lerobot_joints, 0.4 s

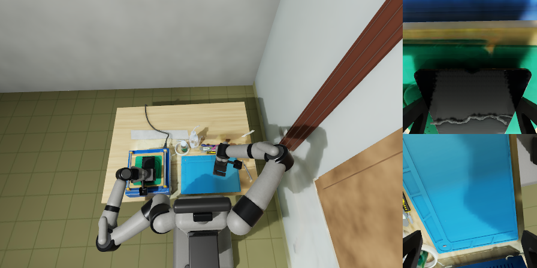R joints -98 37 -112 -112 -111 -46 12, 284 -111 222, -1 1 -100, -97 23 1, 89. L joints 47 69 56 -141 -55 -72 -52, 272 316 141, 25 1 -97, -3 100 0, 76. Camera -115 8 1382, 47 -1 -88, -3 -100 0
{"right_j1.pos": -98.5, "right_j2.pos": 36.5, "right_j3.pos": -112.0, "right_j4.pos": -112.4, "right_j5.pos": -111.1, "right_j6.pos": -45.7, "right_j7.pos": 11.6, "right_grip.pos": 99, "left_j1.pos": 47.3, "left_j2.pos": 68.8, "left_j3.pos": 56.3, "left_j4.pos": -140.7, "left_j5.pos": -54.6, "left_j6.pos": -72.4, "left_j7.pos": -51.9, "left_grip.pos": 85}

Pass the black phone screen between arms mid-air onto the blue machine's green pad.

{"right_j1.pos": -98.5, "right_j2.pos": 36.5, "right_j3.pos": -112.0, "right_j4.pos": -112.4, "right_j5.pos": -111.1, "right_j6.pos": -45.7, "right_j7.pos": 11.6, "right_grip.pos": 100, "left_j1.pos": 47.0, "left_j2.pos": 69.0, "left_j3.pos": 56.0, "left_j4.pos": -140.7, "left_j5.pos": -54.6, "left_j6.pos": -72.6, "left_j7.pos": -52.2, "left_grip.pos": 100}
